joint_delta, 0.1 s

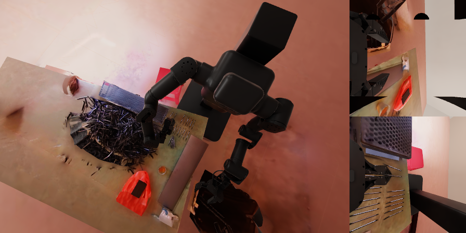R joints -60 -31 113 -52 10 -72 66, 192 -231 24, -64 -7 -77, -10 99 0, 2. L joints -8 10 0 -103 6 47 -11, 599 212 154, 82 -17 -54, -18 -98 3, 108. Camera 341 -132 1186, -16 -8 -98, -47 88 0

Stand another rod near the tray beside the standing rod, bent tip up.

R485494518480496508495498
